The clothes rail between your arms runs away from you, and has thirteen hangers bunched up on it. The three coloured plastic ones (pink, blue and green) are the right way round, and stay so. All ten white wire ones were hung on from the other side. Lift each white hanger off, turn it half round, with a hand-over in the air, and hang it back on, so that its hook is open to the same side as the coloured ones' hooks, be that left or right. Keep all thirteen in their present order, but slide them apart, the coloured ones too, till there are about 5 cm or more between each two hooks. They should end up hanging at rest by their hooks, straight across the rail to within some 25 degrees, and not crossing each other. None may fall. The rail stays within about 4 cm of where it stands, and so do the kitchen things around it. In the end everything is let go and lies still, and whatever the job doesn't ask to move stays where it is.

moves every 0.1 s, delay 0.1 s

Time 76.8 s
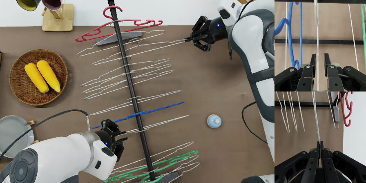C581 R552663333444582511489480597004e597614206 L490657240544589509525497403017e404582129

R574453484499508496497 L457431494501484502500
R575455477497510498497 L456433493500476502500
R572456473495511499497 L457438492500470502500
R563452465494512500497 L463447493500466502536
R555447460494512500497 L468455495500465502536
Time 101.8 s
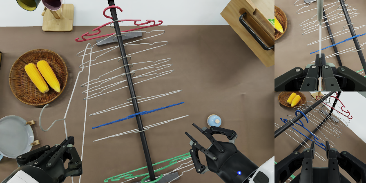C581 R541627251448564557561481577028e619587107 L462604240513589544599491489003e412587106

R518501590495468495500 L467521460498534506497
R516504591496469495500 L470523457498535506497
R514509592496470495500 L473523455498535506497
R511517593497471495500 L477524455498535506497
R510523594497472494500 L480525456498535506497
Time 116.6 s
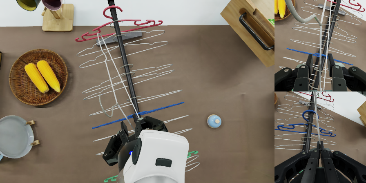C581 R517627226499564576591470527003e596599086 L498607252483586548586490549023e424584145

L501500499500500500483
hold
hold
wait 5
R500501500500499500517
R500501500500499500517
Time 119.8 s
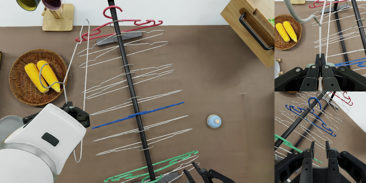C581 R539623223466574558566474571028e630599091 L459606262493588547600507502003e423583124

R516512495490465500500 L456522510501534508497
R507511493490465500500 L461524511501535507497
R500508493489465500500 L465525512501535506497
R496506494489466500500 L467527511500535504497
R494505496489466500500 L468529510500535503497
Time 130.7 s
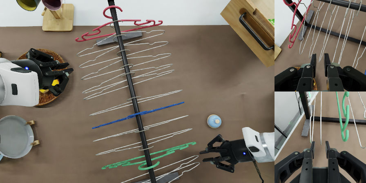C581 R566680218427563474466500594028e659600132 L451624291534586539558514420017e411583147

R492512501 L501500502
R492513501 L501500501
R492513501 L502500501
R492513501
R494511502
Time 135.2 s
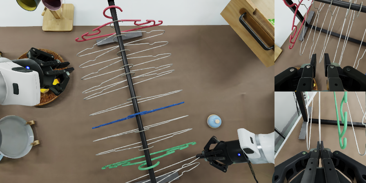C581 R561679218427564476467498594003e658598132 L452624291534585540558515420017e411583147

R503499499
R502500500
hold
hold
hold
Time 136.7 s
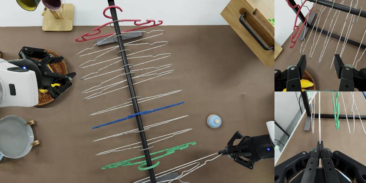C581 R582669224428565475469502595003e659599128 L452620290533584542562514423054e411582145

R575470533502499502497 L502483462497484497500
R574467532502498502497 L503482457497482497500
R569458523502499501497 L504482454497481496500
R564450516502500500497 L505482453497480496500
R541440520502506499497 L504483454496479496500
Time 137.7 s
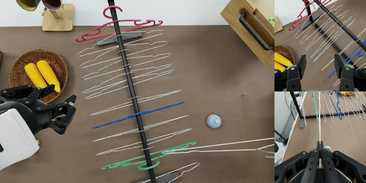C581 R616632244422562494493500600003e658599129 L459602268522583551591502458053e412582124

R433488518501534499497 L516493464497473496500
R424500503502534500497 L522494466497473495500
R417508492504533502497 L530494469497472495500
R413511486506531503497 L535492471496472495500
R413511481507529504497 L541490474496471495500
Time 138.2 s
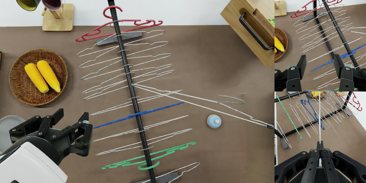C581 R589623250429565526533498594003e645594114 L469597255512583554599494488053e416584117

R415510478508528504497 L545489476497471495500
R418511474508528504497 L551488479497471495500
R422512473507528503497 L556489481496471494500
R425513472507528501497 L555490485496473493500
R428513474506528500497 L552490489496475493500
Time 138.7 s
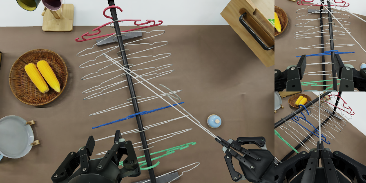C581 R553624240442561554562491578003e634597097 L488593244498584554597488523053e422584121

R430511476506527500497 L535500501496483494500
R432510477506527500497 L521510512496490494500
R439507480506525500497 L507521520496495495500
R445503482506522499497 L501528521497497497500
R461497489506517499497 L501528518
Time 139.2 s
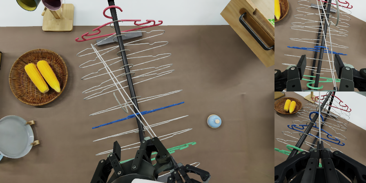C581 R523629227463559572583486554003e611601084 L499594244493586550591484539053e425583133

R474495493504512499497 L502528514
R489493499502508500497 L501527512
R497493502501504501497 L500525511
R501493504 L499524511
R502495504 L498523511
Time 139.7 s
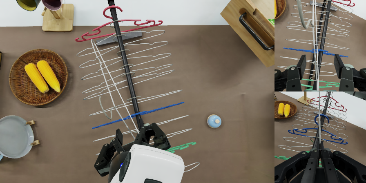C581 R514629223473556578589483542003e598607078 L499603250494587549590484540053e424583135

R502496504 L498518508
R502495504 L499512505
R502496503 L499508503
R501496502 L499506502
R501498501 L499505502
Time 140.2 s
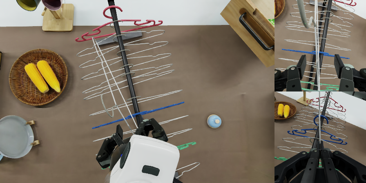C581 R514628224474556579589483541003e597607078 L499606251494587549590484540053e424583135

L499506502
L499505501
L499503499
L500501498
L501500497
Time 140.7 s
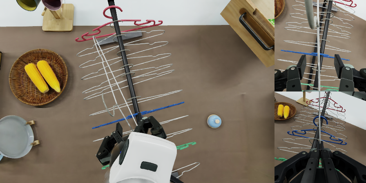C581 R514628224474556579590484541003e597607078 L498608253493586550590483540053e424583135

L501500497
L501500498
hold
hold
hold
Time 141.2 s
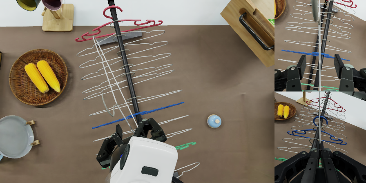C581 R514628224474556579590484541003e597607078 L498608252493586551590483541053e425583133

hold
hold
hold
L500499500499500500476
L498498499498500499476
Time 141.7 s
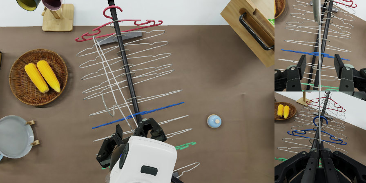C581 R514628224474556579590484541003e597607078 L498608252493586550590483541053e425583133

L498498499498500499460
L498498500498500499464
L498497500499500500470
L498497500499500500483
L498497499
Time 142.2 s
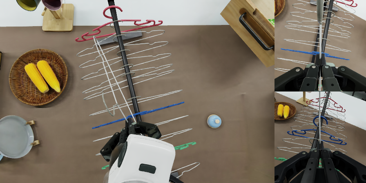C581 R514628224474556579589483541003e597607078 L498608252494587549589483542003e425583134

L498497499
L498497499
L498497499
L498497499
L498497500
L499498500
R500502501500501500517 L499498501
R500502501500501500517
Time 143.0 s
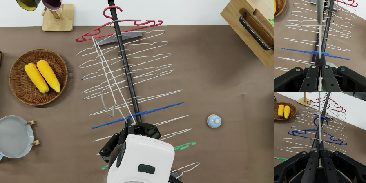C581 R514627224473555579589483542003e598607078 L498608251494587549589483542003e425583134

R500502501500501500516
R500502501500501500505
L503503498
L503504498
L502503498
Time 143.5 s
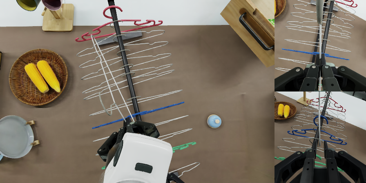C581 R514628224474556579589483542020e598607078 L497607252494587549589483542003e425583134

L501502499
R501499502
R500499501
R500498501
R501494493 L497499507
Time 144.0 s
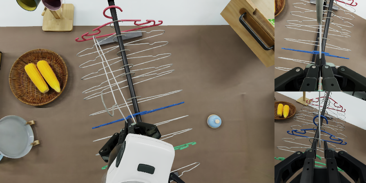C581 R514628224474556579589483541020e597607077 L498607251494587548589483541003e424583134

R502489486 L494497514
R507484480 L483496512500501500497
R512480475500499500500 L474495509500503500497
R525484495499492498500 L460494493498512501497
R536490516498486496500 L450496475497520501497
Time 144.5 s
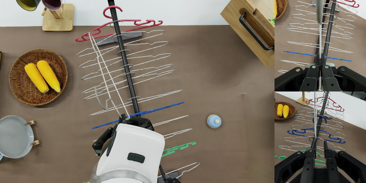C581 R516625221475556579590483541020e599609076 L493607254495588547591485540003e424583134

R545501542495480491508 L444496461498526502497
R546510560492476487508 L441496454500529502497
R540515571490474485508 L443498451500531502497
R533517577490474483500 L446502450500532501497
R527514580489473483500 L451506451499532501497
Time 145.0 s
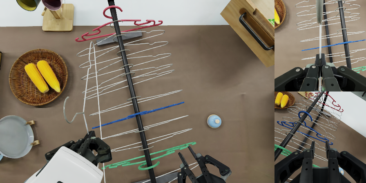C581 R536624236468564570577476558028e609598088 L474605243507592540599490507003e418584116

R524513581488473484500 L455509451498533500497
R522513582487471486500 L460510450498533500497
R521514584486470489500 L465510449499534499497
R518521585486467493500 L469511447499534498497
R515526587486465497500 L472512444499534498497
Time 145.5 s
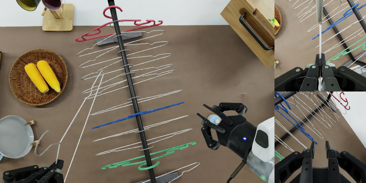C581 R551629264462579547551475582028e611582120 L456606226519593531594492466003e408589101

R511533588487462502500 L475513443499534497497
R509538589489460505500 L478514443499534497497
R506545589491459508500 L481516446499535496497
R504549587493459509500 L483517448499535496497
R500539568497469506500 L491513463499525496497
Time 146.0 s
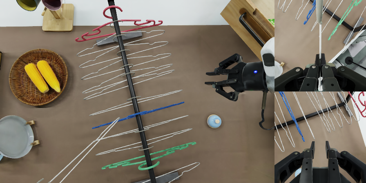C581 R559642289443582511512495599028e603582161 L446610207528594517571491430003e396595091

R499541564500471506500 L493515468500524495497
R497542556501471507500 L494517468499527495497
R490544538501476507500 L494524467499531494497
R484550526501483506500 L494528467499533492497
R472546512502489504500 L508544479502526492497
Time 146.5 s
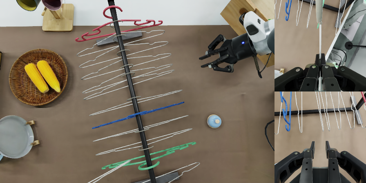C581 R562660307436576488482500598028e598602196 L441617196535594504543488410003e387599088

R461537502502492503500 L522559491503519493497
R461525498503494502500 L543565502506511495497
R466519499504497501500 L559566508507506496497
R471519498504498501500e491495495 L573555508508501497497
R475521497504499502500e493495494 L580545506508499498497
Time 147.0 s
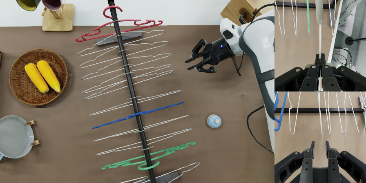C581 R552673308436575483474500597028e595609202 L452637195539592499522489403003e381602088

R478522495503499502500 L579535506506496498497
R480523493503498501500 L576529508505495499496
R482519493503498501500 L569525509504495499497
R483517494503498500500 L564523510503495498497
R484515495504499500500 L555521510502495498497
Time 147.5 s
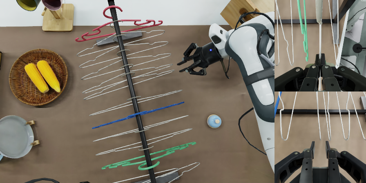C581 R546679308435574483475500597028e593609202 L479650197538592507523498403003e386597093

R485514496504499500500 L548518509501495498497
R485514495503499500500 L538513508501496498496
R485513494503498500500 L533509507501496497497
R485513495503498501500 L523502506500496497497
R485513495504499501500 L516498504500496497497
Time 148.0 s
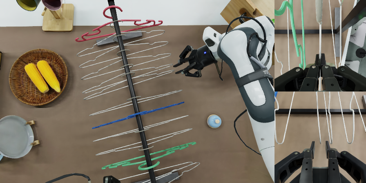C581 R543683307435574483475500597028e592609202 L493658199537592510524500403003e392591100

R488511497504499501500 L510496503500497497496
R490508497503499501500 L508495503500497497497
R491505497503499501500 L507495502500497497496
R492504498503499501500 L507495502500497497496
R492504498503499501500 L506496502500497498496
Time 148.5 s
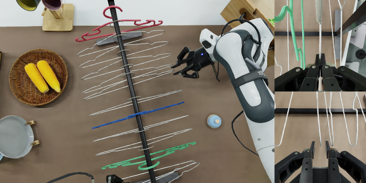C581 R541685306436575483474500597028e591609202 L495658200538592510525500403003e393590102

R492504498503499501500 L504498501
R493503497503499501500 L502499501
R496502497
R499499497 L499500502
R502497498 L499500502
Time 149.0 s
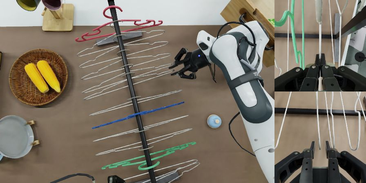C581 R539687306435574484473498596028e590609201 L496657200539591510527499404003e393590102

R503497499 L499500502
R502498500 L499500502
L499500502
hold
R499502500
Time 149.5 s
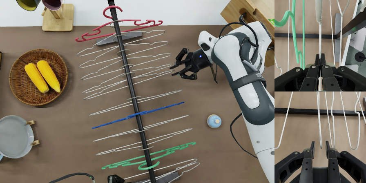C581 R540686305435574485474497596028e590608200 L496657200539591511527499404003e393590102

hold
hold
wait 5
R500500501500500500472 L504505501500501499496
R500500501500500500472 L510509502499501497496
R500500501500500500473 L514513503499501497496
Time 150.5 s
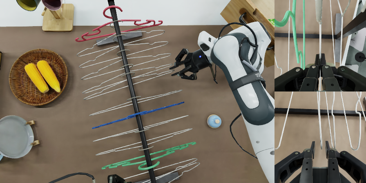C581 R539686305435574484473497596019e590608200 L497657200539591511528499404003e394590102

R500500501500500500488 L516517503
R499500501 L515519502
R499500501 L514519501
R500500501 L510518500
R500500501 L507518498
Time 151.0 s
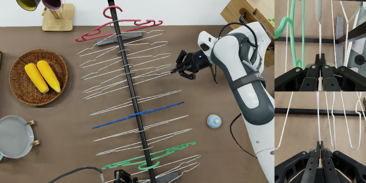C581 R539686305435574484473497596004e590608200 L501662202541591510528498404003e397587106

R500496502 L505517497
R501492502 L503518496
R501487502 L502514495
R502484501 L501510495
R502481500 L500506494
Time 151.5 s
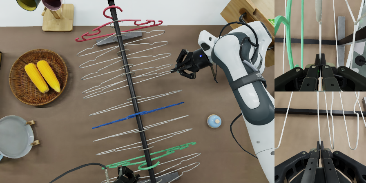C581 R540685306435574485474496596004e590608200 L503667203541591510528497404003e399586109

R503480498 L500504494
R502483496 L500503494
R502486494497500500497 L500503494
R502490493496500500497 L499503495
R501491493496500500497 L498501496
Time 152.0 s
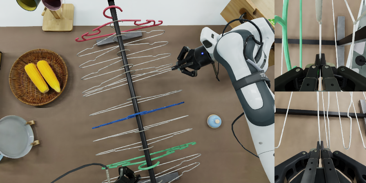C581 R540682308435575487473494596004e591607200 L504668203541591510527498404003e399586110

R501492493496500500497 L497501497
R501492493496500500497 L496501498
R502493495 L497501499
R503495496 L497500500
R503497498 L499500500
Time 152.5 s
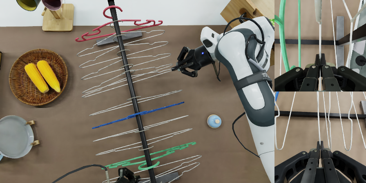C581 R540680306434574485473497596004e591607200 L503668202542590510526498404003e398586109

R502500499
hold
hold
hold
hold
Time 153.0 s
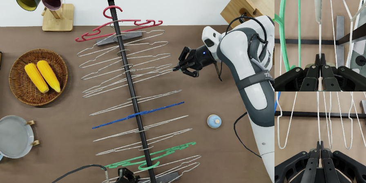C581 R541680306435574484473497596004e591607200 L503668202542590510526498404003e398586109

hold
hold
hold
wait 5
R504497503 L500500500500500500514
R509494505500499500497 L500500500500500500514
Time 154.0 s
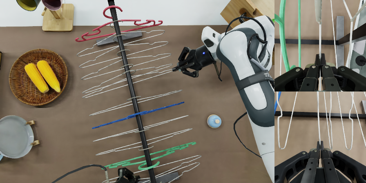C581 R540680306435574484473497596004e591607200 L503668202542590510526498404003e398586109

R516489507 L500500500500500500514
R521486508
R528482510500499499497 L497493500
R533479511500499497497 L494486499
R538474511501499494497 L488473497
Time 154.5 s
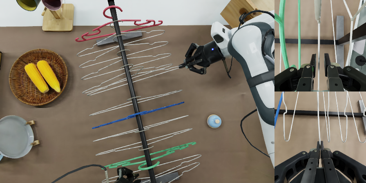C581 R548674308435574484473497596003e594607201 L503668202542590509527498404017e397587109

R542470512502499492497 L484461496
R550462511503500490497 L477448497
R557455510504502490497 L472440498
R565454506503503491497 L463432504502492501500
R569454501503505493497 L456427509502485501500
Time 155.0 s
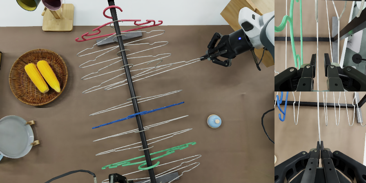C581 R567660312443581489474495597003e600607201 L497654200543590508525496403017e393590102

R570452493502506495497 L453429515502476500500
R568450487501508497497 L453433518502470500500
R559444478501509499497 L457442520502466500536
R552439473500509500497 L462449522502465500536
R532437463500514501497 L468455523502464500535
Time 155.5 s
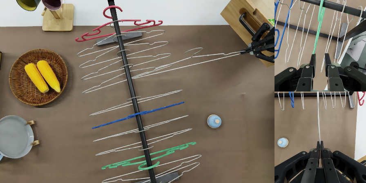C581 R594641310446584497484493599003e608603197 L481629204541589521552496415025e392596091

R514437455499520503497 L474458524502464500522
R491451447499525506497 L480461525501464501510
R474465442499528509497 L484462526501464501500
R459486435500530511497 L494463527501463501500
R449506427500531512497 L503463529501463500500
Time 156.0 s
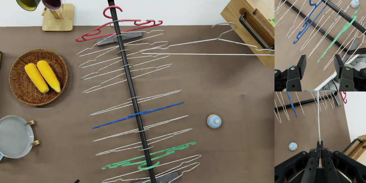C581 R600616300447583516513490599003e609589177 L471615211531587537583494444054e400598086

R439532417499529513497 L516465530501464500500
R429560410497528513497 L524467531500464500500
R420578408497526511497e512500360 L531469532500464500500
R413586405498525509497e507512367 L536469533500464499500
R413587403498525506497e502521376 L541469534501464499500
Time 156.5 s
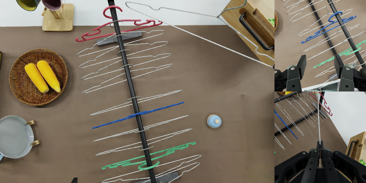C581 R581601284447573544547482587003e610579138 L476604219514587548599493485054e415595091

R422588404498525503497 L544469534501465498500
R436583411498525500497 L547468537501465498500
R449561424502525499497 L549467540501465497500
R454532436506525499497 L548468547501468496500
R454515443508525499497 L542474545500475496500
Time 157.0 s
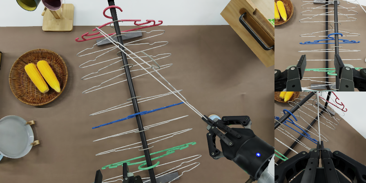C581 R545622253459572556569484570003e607587104 L492597229490585551595494529054e431589108

R475507462507519499497 L532472541500481493500
R474505465508519499497 L518479537500488491500
R469505466508519499497 L507486533501493491500
R462504464507519499497 L500500526501496493500
R459504463507518498497 L499513520502498496500
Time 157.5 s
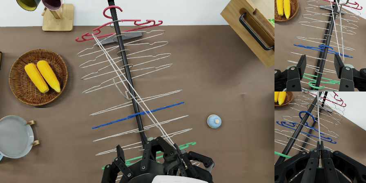C581 R526627235475568569583478552003e596599086 L499595243482586547588492548054e437587132

R472499472505515498497 L502518518503499497500
R483494481504512499497 L504521517503500498500
R495490492503508500497 L504520517503500498500
R501490498501505501497 L503518517504500498500
R504490501500503501497e499499501 L503516517504500498500
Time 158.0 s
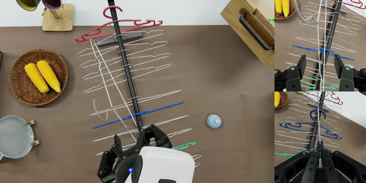C581 R515630224487564576589473538003e587610077 L497602247482587546587492549054e435586133

R504491502 L503514516504500498500
R503492502 L504509513504500498500
R502492501 L505503510504500498500
R501493501 L506499508504500498500
R500495501 L506497507504500498500
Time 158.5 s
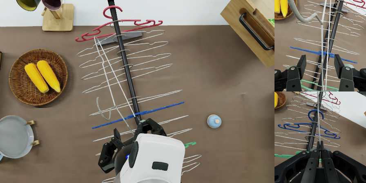C581 R516628225489564576589473536003e586611077 L496608250482587545587492549054e435586133

R499498501 L506496507504500498500
L506496507504500498500
L505498505503500498500
L504499503
L502500502
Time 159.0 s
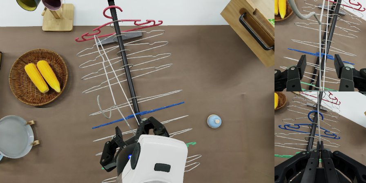C581 R516628225489564576590474536003e586610077 L498607251483586548587490549054e434586133

hold
hold
hold
hold
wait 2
L499500499499500499476
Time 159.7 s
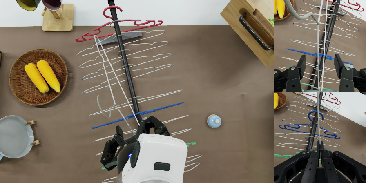C581 R516628225488565576590474536003e586610077 L498607252484586548587489549054e434585133

L497499499499500498476
L497499499499500498460
L499500499499501498464
L501502499499501499470
L502502498499501499483
